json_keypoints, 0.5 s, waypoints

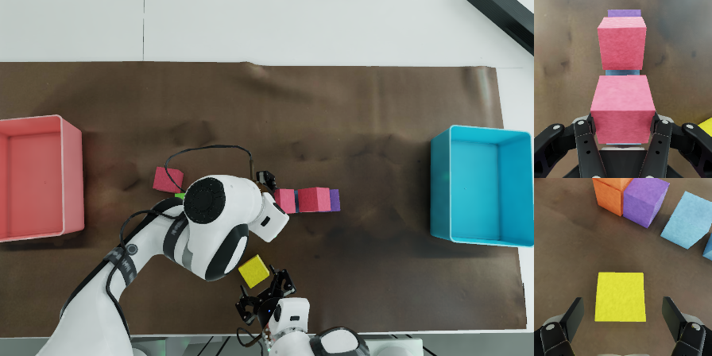R 304 19 91, 48 31 -82, 56 -83 1, 87. L 498 -31 138, 4 -38 -92, -100 -6 -1, 61. Camera 461 16 899, 13 -3 -99, 0 -100 3
{"right": {"points": [246.8, -18.8, 189.6, 273.9, 63.0, 90.4, 333.9, -25.7, 91.4]}, "left": {"points": [493.8, 14.4, 248.9, 457.5, -33.5, 137.4, 538.7, -28.7, 138.5]}}

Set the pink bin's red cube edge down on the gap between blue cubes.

{"right": {"points": [247.9, -15.3, 193.1, 275.4, 67.3, 94.6, 335.8, -21.5, 95.6]}, "left": {"points": [494.1, 10.2, 250.6, 476.9, -41.4, 141.7, 518.2, -39.3, 142.0]}}
